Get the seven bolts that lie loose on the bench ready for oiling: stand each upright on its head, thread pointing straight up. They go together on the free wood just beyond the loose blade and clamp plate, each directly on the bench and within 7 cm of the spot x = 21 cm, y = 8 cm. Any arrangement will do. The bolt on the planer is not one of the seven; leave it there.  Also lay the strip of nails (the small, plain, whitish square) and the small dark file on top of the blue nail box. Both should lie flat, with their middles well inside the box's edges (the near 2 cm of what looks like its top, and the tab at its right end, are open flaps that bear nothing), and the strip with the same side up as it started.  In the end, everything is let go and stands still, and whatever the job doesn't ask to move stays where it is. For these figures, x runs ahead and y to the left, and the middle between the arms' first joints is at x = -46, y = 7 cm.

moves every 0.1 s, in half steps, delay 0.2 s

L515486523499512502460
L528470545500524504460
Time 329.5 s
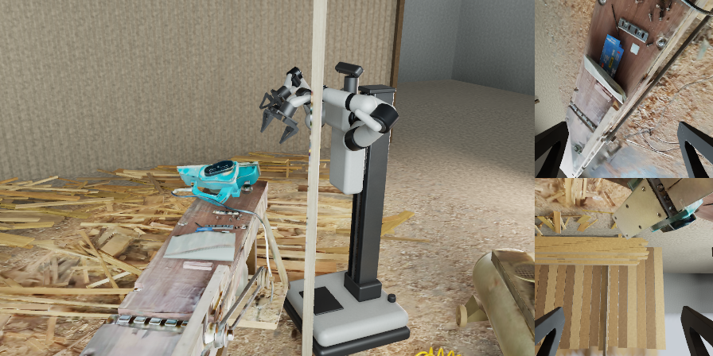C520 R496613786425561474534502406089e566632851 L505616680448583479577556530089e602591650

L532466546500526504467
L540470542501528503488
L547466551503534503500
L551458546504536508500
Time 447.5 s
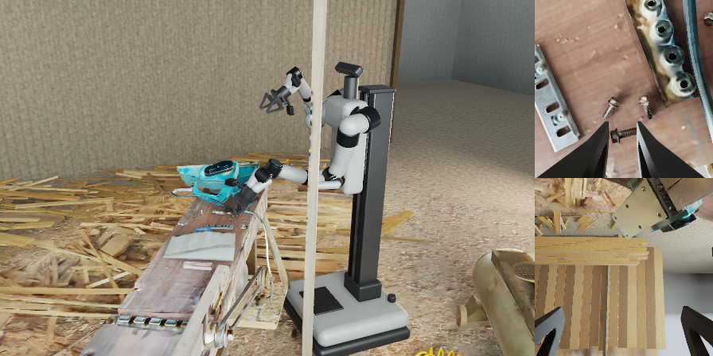C520 R496613786425561474534502406089e566632851 L470698685453587515548511587022e571671720

L508512496
L506510496
L503508497
L503508497
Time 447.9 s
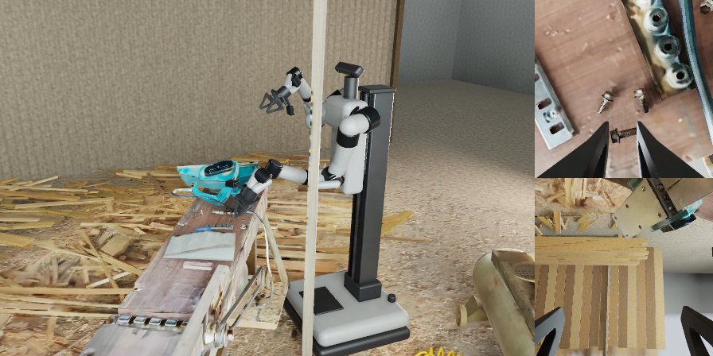C520 R496613786425561474534502406089e566632851 L471699685455588516549510586022e570670721

L505508498
L505508498
L503504499
hold
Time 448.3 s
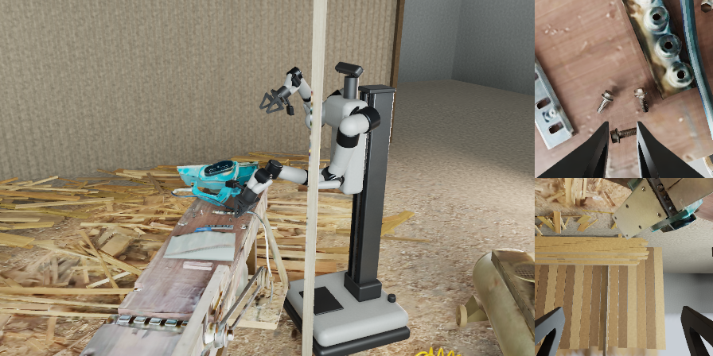C520 R496613786425561474534502406089e566632851 L471700685455588516549510586022e570670721

hold
hold
L501506498
L501512498
L500516500
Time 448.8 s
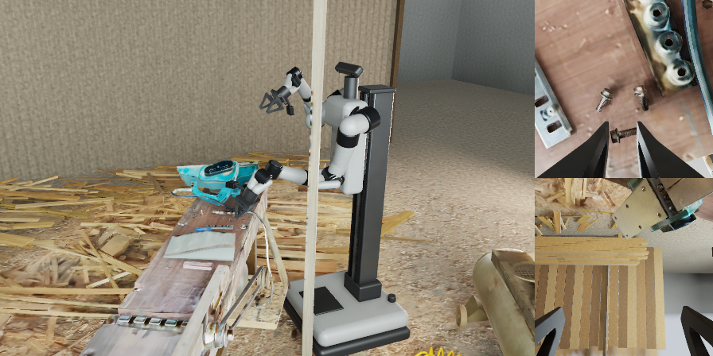C520 R496613786425561474534502406089e566632851 L472700685456588516549510586022e570671722

L497512501
L497506501
hold
hold
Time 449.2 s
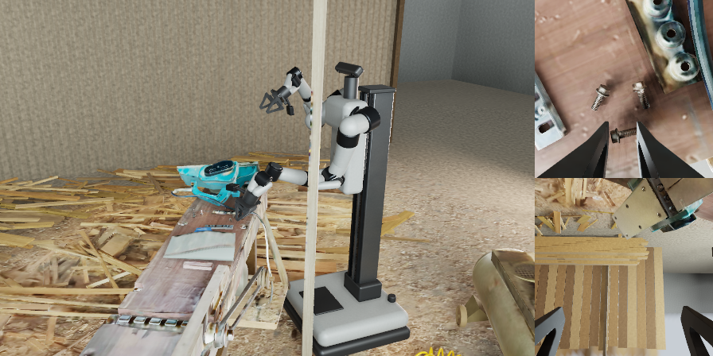C520 R496613786425561474534502406089e566632851 L472703685457589516550509586022e571671722

L496498499
L496498499
hold
hold
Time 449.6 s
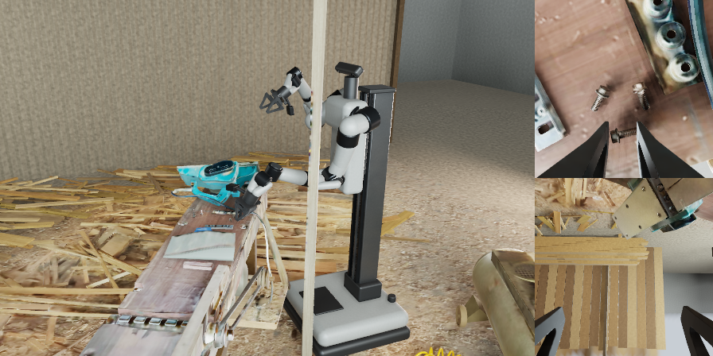C520 R496613786425561474534502406089e566632851 L472703685456589516550509586022e571671722

hold
L500500500500500500514
L500500500500500500508
hold
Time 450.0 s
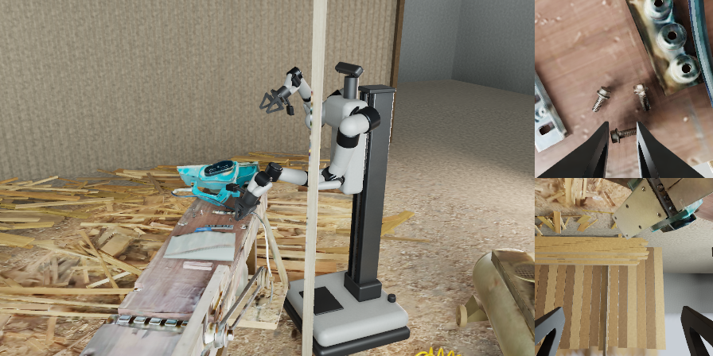C520 R496613786425561474534502406089e566632851 L472703685456589515550509586026e571671722

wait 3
L500488500
L500474500
L499470502492506497500
L497466501486510497500
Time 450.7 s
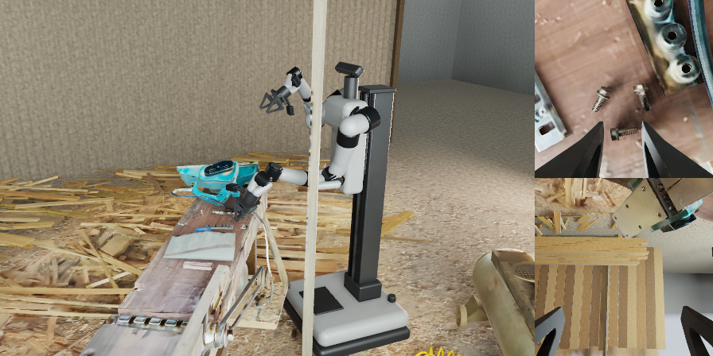C520 R496613786425561474534502406089e566632851 L472702685457589515550509586031e571671721

L495468502482516498500
L498474499478518496500
L499478502475524493500
L499480502473526492500
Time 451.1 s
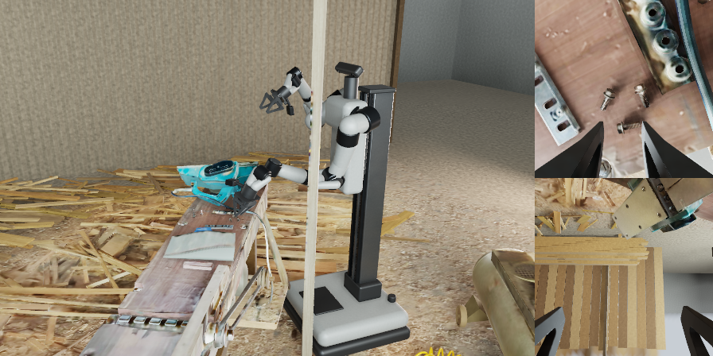C520 R496613786425561474534502406089e566632851 L471697685459591509557517580031e571671718

L499484497470526493500
L500488500470526493500
L502490501469528491500
L502490501469528491500
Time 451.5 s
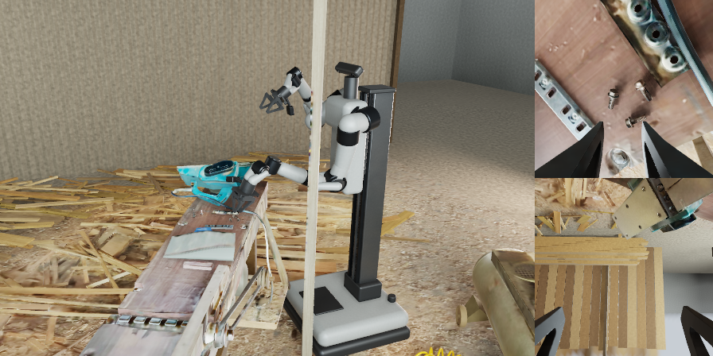C520 R496613786425561474534502406089e566632851 L471694685463593499571529565031e572671713

L501492498469528491500
L503496499469528491500
L504498500470528489500
L504500500470528489500
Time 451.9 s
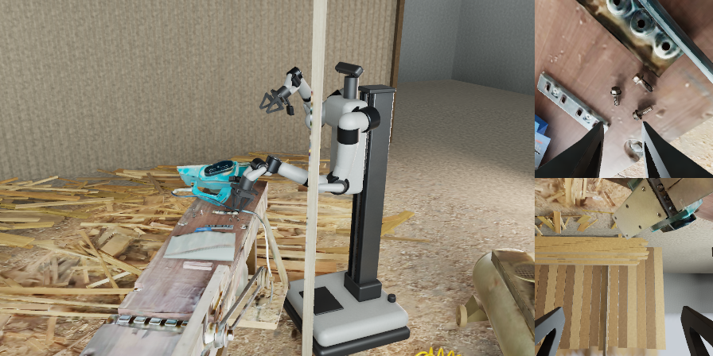C520 R496613786425561474534502406089e566632851 L470693685467593485584536539031e574671706

L505500498471526487500
L504502500471526487500
L506504500471528487500
L509510499469528485500
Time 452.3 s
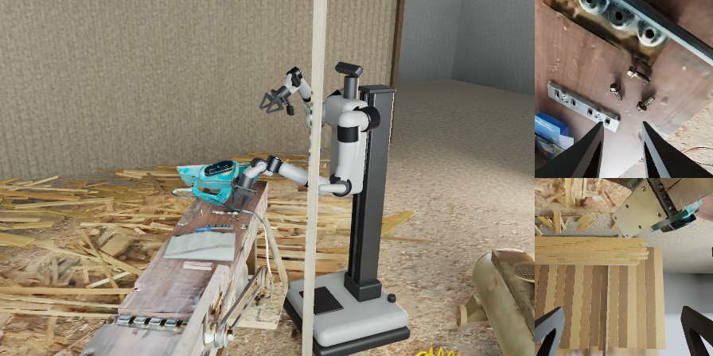C520 R496613786425561474534502406089e566632851 L470692685468591475591537519031e576670700

L510514497469524485500
L509512499471524485500
L509516499476520485500
L510516495480516486500
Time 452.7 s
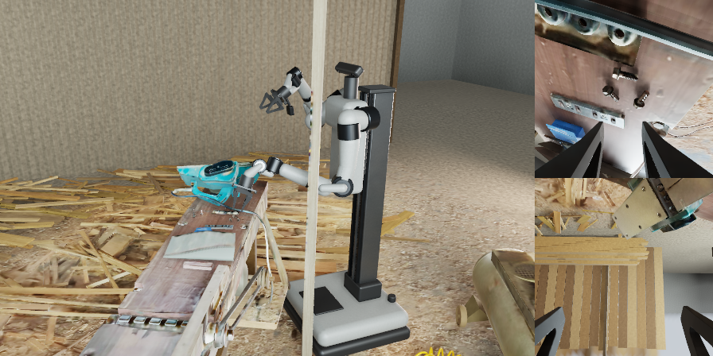C520 R496613786425561474534502406089e566632851 L472695686470588463595529492031e577668694

L510512497484510490500
L508512496488506491500e504502501
L507514498490506492500e500502504
L506514502492506493500
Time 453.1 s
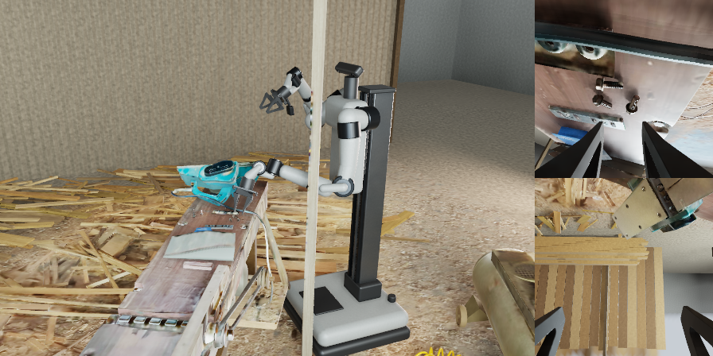C520 R496613786425561474534502406089e566632851 L473697686472586457596522482031e577668692

L506514500494504493500
L506508502495502496500
L504504501
hold
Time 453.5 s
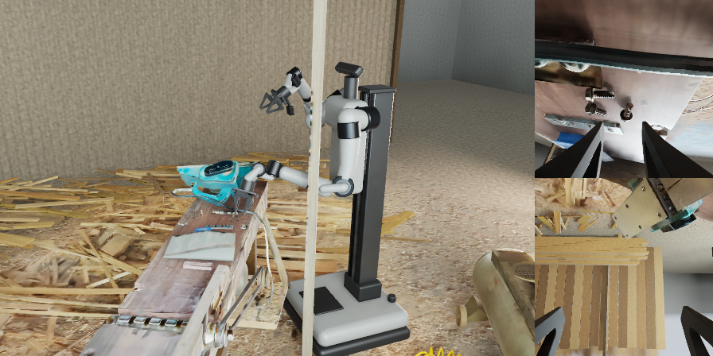C520 R496613786425561474534502406089e566632851 L473699686474586456596519480031e577668692

hold
hold
L503502499
hold
hold
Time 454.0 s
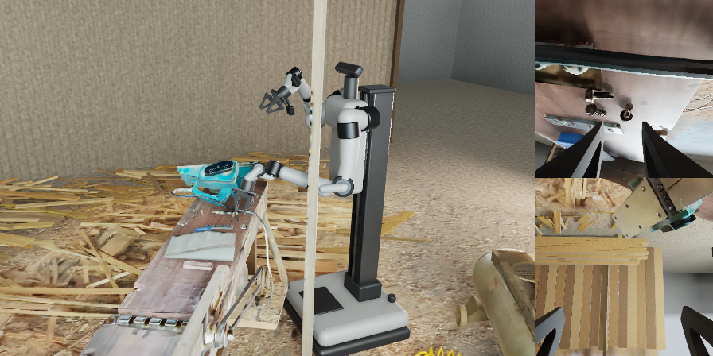C520 R496613786425561474534502406089e566632851 L473699686474585455596519480031e577668692

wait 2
L502504501496504494486
L500508500494510487486
L501512498495508490493
L499510497
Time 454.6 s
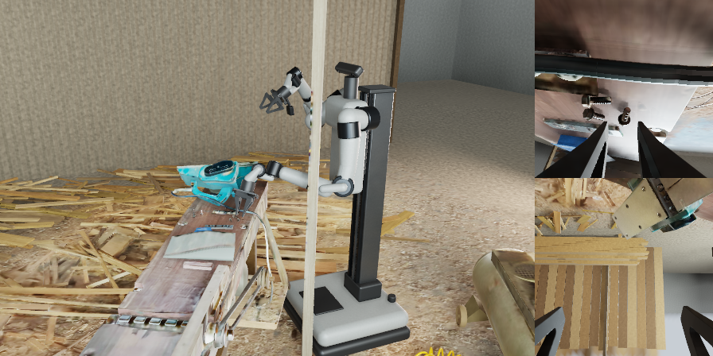C520 R496613786425561474534502406089e566632851 L473701686476585453596514476016e576667691

L500514500
L499512502
L497504503
L497500503
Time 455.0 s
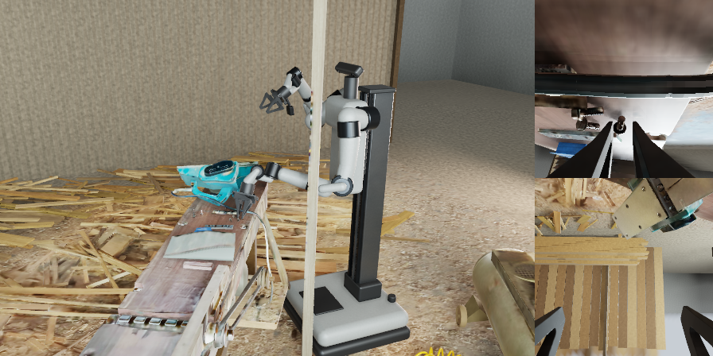C520 R496613786425561474534502406089e566632851 L474703685478585452596512475016e576667691

L497500503
L496500505
L497498503
L499500504
hold
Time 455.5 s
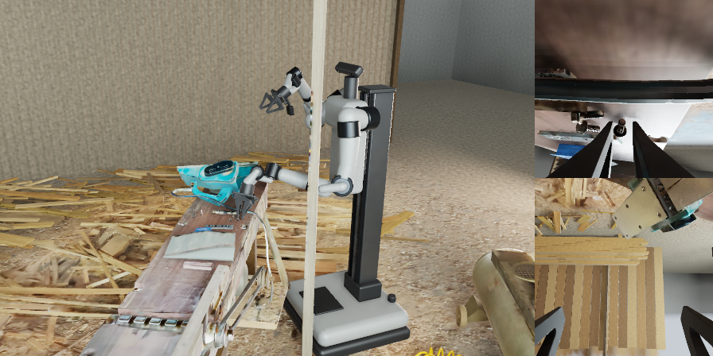C520 R496613786425561474534502406089e566632851 L474703685477585452596512475016e576667691

L497498497501500503494
L495498490502500501494
L497500486
L498502489
L500504494
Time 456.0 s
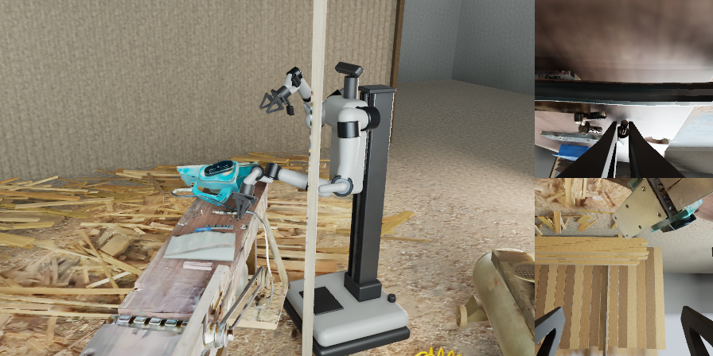C520 R496613786425561474534502406089e566632851 L473703685477585454596513475009e576667691

L500504496
L500502496
L501502496
L501502496
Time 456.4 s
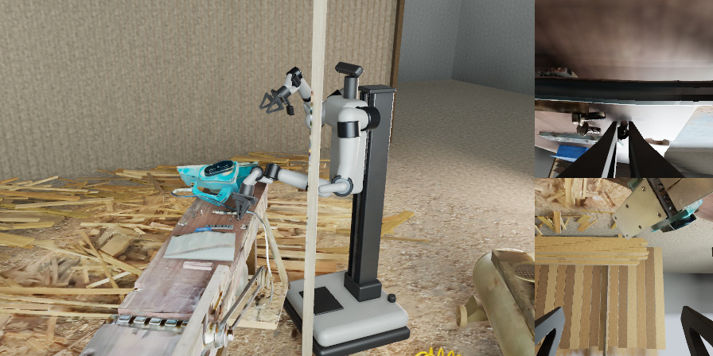C520 R496613786425561474534502406089e566632851 L473703684476585453596513475009e576667691

L500502496
L500502496
L501502496
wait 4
L500500500500500500495
L501500498500500500495
hold
hold
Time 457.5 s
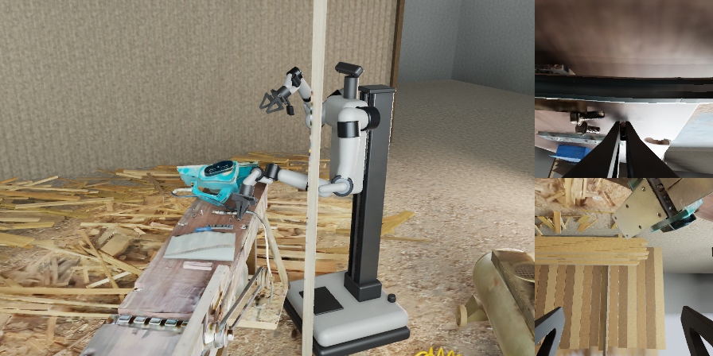C520 R496613786425561474534502406089e566632851 L473703684477585453596513475005e576667690

L500486500
L500472500499498502506
L494468500507496505500
L487466501514494507500
L480468501520492509500
L476466508523490513500
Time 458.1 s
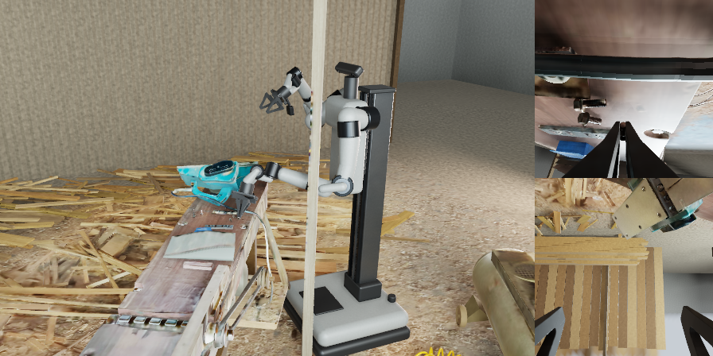C520 R496613786425561474534502406089e566632851 L472700683476587458596516478005e575667691

L471470509529486515500
L469474508533484514500
L464476510535486515500
L464480512535486515500
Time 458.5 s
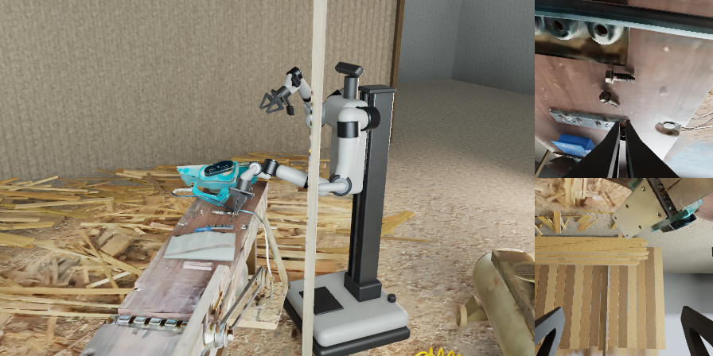C520 R496613786425561474534502406089e566632851 L468695683472591471596526490005e573667693

L464484512535484515500
L462486511536482513500
L462486511538482514500
L462488511538484514500
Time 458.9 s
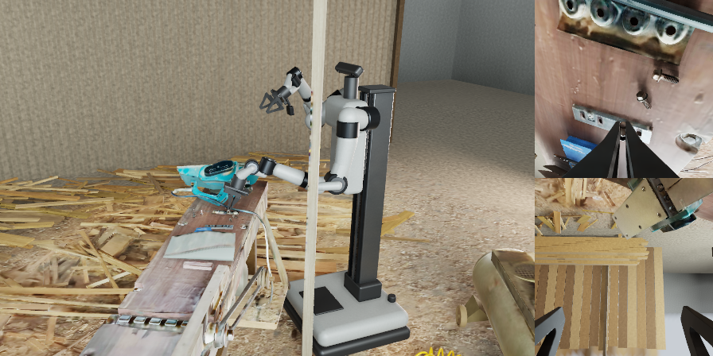C520 R496613786425561474534502406089e566632851 L460692684465593493593536510005e568666698

L460486511536484513500
L459488513536484511500
L457486514536482511500e471484510
L457486512536482511500e472482507
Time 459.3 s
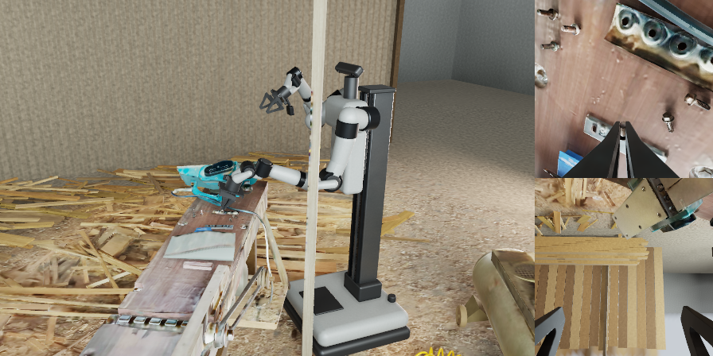C520 R496613786425561474534502406089e566632851 L454692685458590509588538527005e564665701

L460488511534484511500
L460490511534482511500
L460490517534482511500
L461490518537482509500
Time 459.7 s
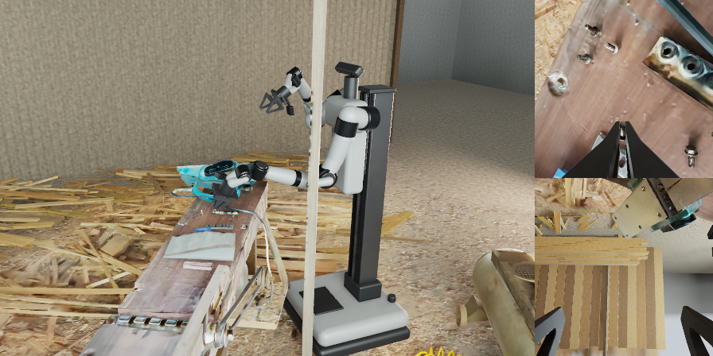C520 R496613786425561474534502406089e566632851 L446691686449582527580534549005e558661704

L463494514537482509500
L464496512537482509500
L467498515535482509500
L468498518535482509500
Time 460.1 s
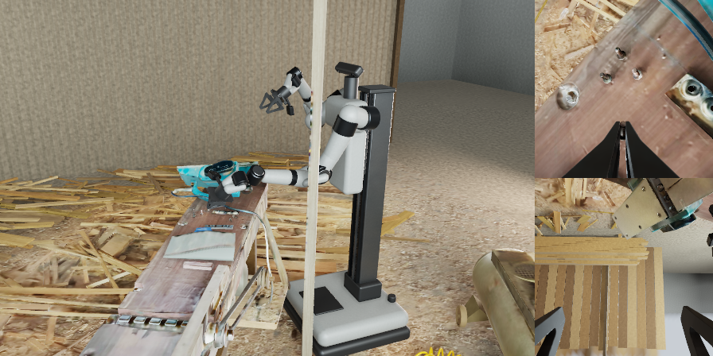C520 R496613786425561474534502406089e566632851 L440692688441571538572525565005e554658707

L470502519535484509500
L473508516533484508500
L477512515528484506500
L479512518523488506500
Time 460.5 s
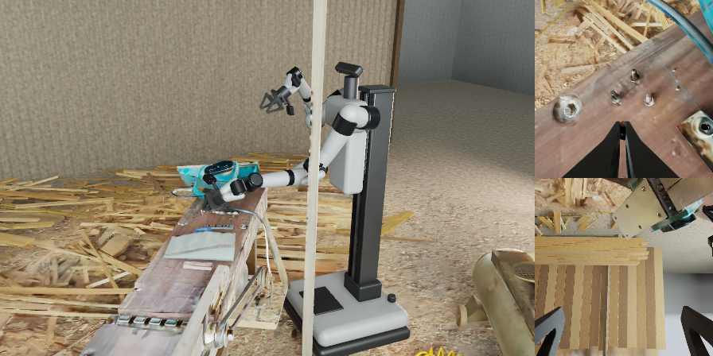C520 R496613786425561474534502406089e566632851 L435695689431557545560510579005e550655709

L484502513515494506500e496494492
L490502509509496503500
L492508504506496500500
L493512506508496501500
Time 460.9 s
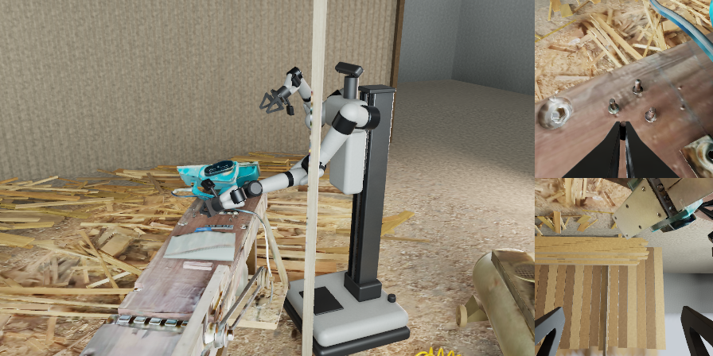C520 R496613786425561474534502406089e566632851 L433696691427550547556504583005e549653709

L496508505506496502500
L495506502
L496508505
L497510503502500501500
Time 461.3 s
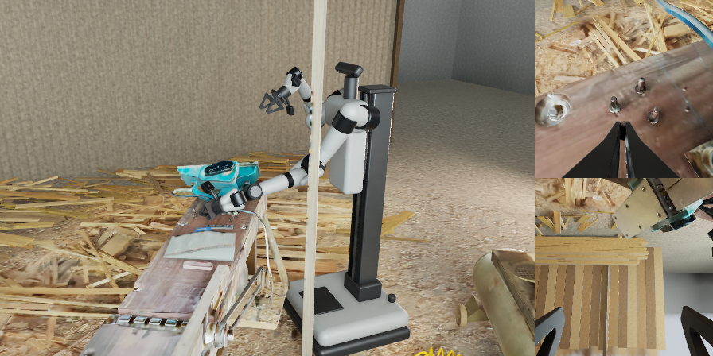C520 R496613786425561474534502406089e566632851 L432699691426548547554500584005e548653708

hold
hold
hold
hold
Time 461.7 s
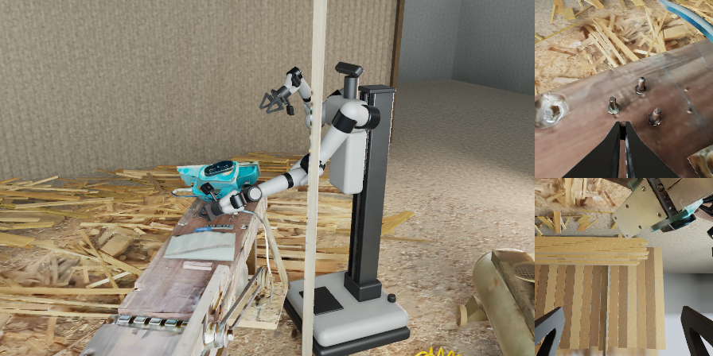C520 R496613786425561474534502406089e566632851 L432700692426547548554500584005e548652707

L500500500501500498514
L500500500501500498512
L500498500500500500509
hold
hold
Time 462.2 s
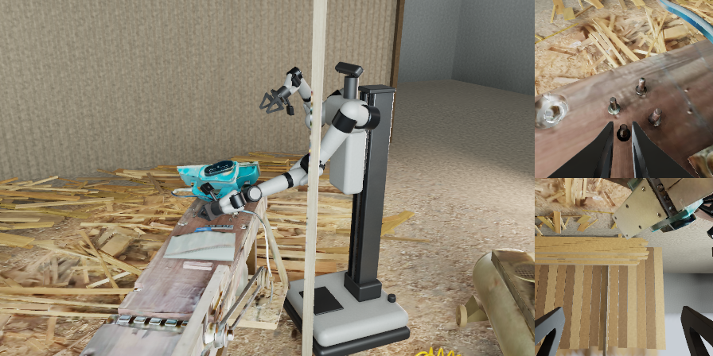C520 R496613786425561474534502406089e566632851 L432700692426547548554500584015e548652708

hold
L507486498
L513474494
L511474500
L502482511
L500492513
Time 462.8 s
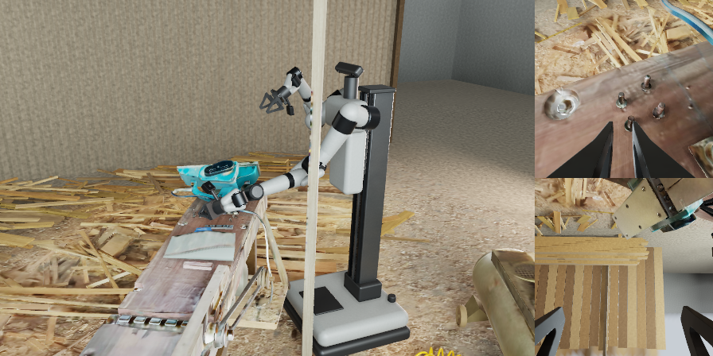C520 R496613786425561474534502406089e566632851 L434697689425547547553500585016e549654709

L499496508
L500498506
L502498507
L499498508
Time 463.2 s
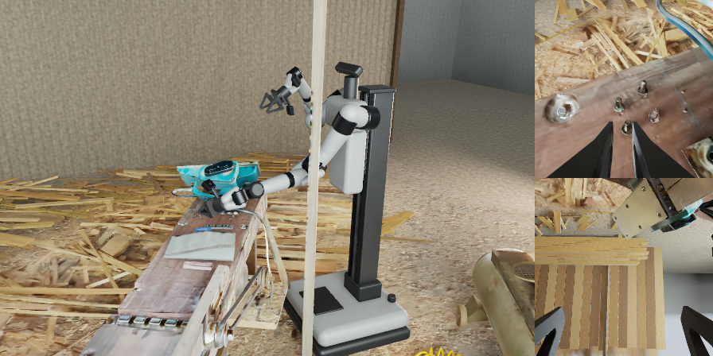C520 R496613786425561474534502406089e566632851 L434696689425547547553499585016e549654710

L499498508
L500498506
L500498504
hold
hold
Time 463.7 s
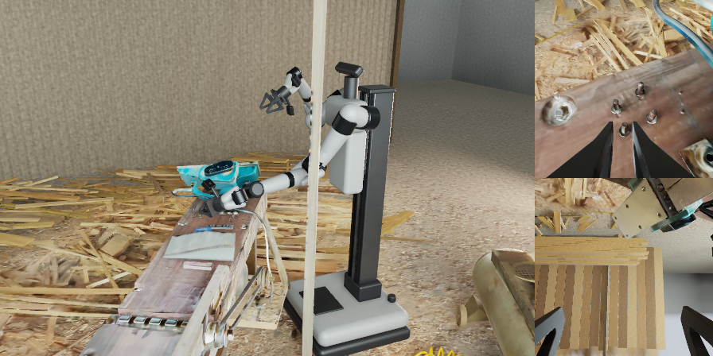C520 R496613786425561474534502406089e566632851 L434696690426547547554499584016e550655711

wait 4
L500500500496502500500e500500500
L504494500486508503500e504504500
L508488501471518509500e510512502
L516486502455530513500e516516502
L528492504443538511500e522522504
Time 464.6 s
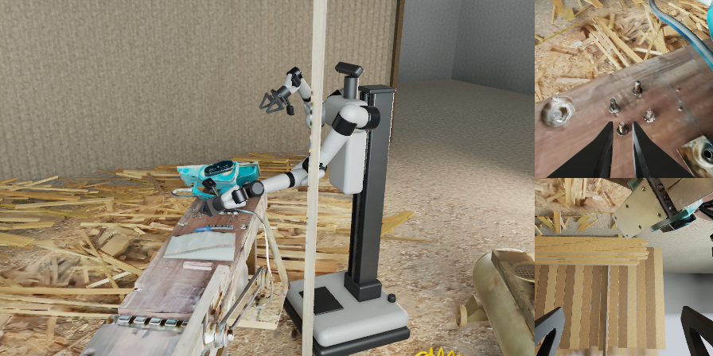C520 R496613786425561474534502406089e566632851 L434694691427550547559509581016e551656711

L540500508433542507500e528528506
L548506514428548503500e531530507
L558516515425550500500e533530508
L567524508424550493500e535530509
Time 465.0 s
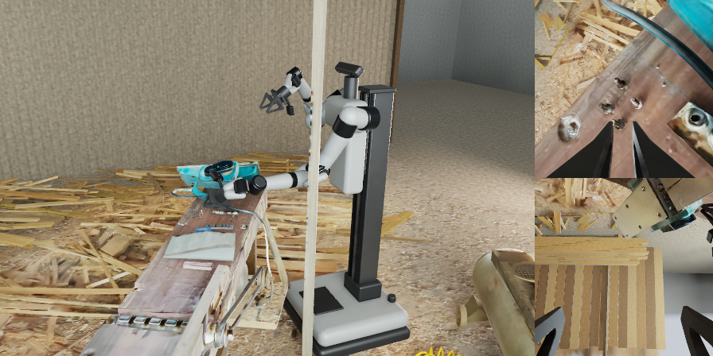C520 R496613786425561474534502406089e566632851 L441692694438566542577544546016e555660713

L575530504424548487500e536528511
L577530492426546486500e534526511
L576528485433540484500e533524510
L570526479441532480500e531520507
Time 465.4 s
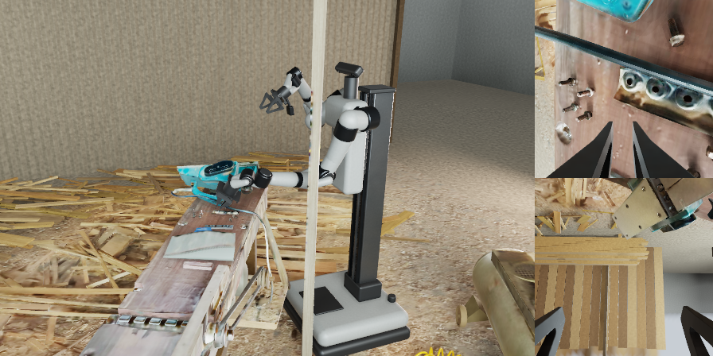C520 R496613786425561474534502406089e566632851 L456696695455588515587547483016e562666715

L561518480451526482500e526516505
L546510481462518486500e519512505
L529508485477510492500e514508503
L513508494491506497500e506504500
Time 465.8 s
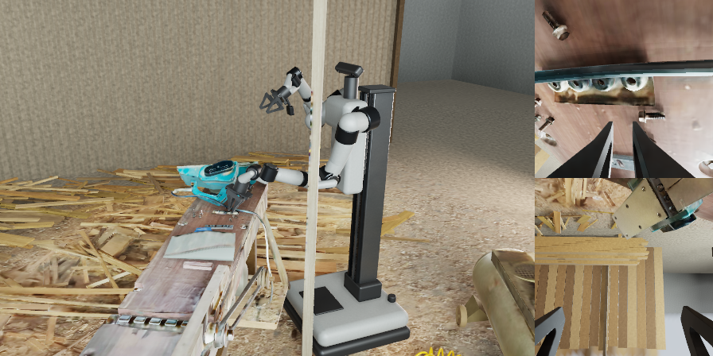C520 R496613786425561474534502406089e566632851 L466698692465593494586530459016e566668717

L506506496
L503504499
L503504499
L503504499
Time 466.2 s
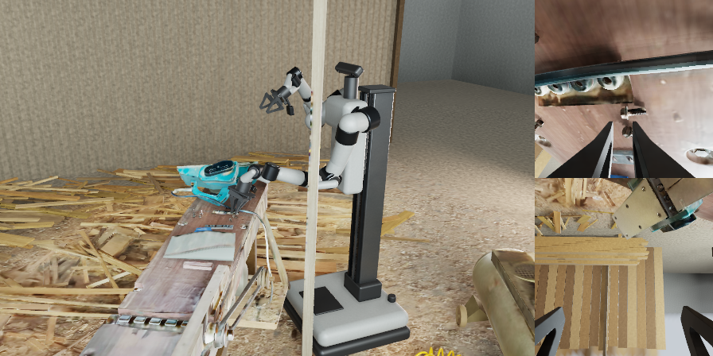C520 R496613786425561474534502406089e566632851 L468699691466594491586527456016e567669717

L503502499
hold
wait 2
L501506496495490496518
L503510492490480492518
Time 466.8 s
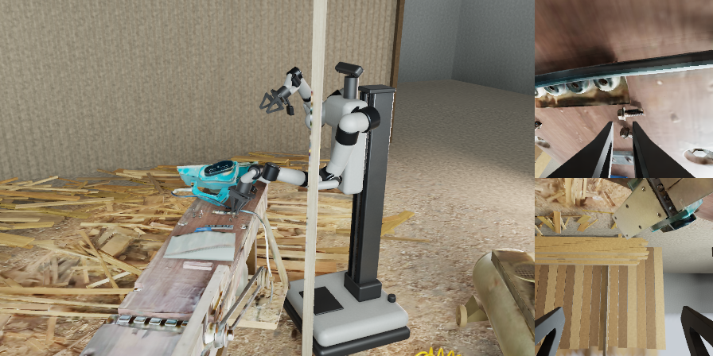C520 R496613786425561474534502406089e566632851 L468699691466594491586526456016e567669717

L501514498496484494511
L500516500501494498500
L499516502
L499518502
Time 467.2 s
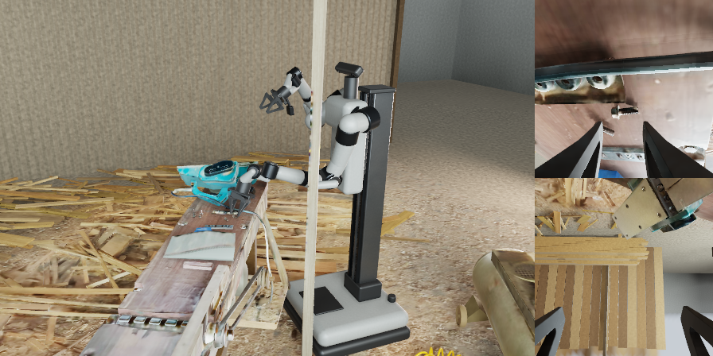C520 R496613786425561474534502406089e566632851 L468701690470594483590521462032e568669718

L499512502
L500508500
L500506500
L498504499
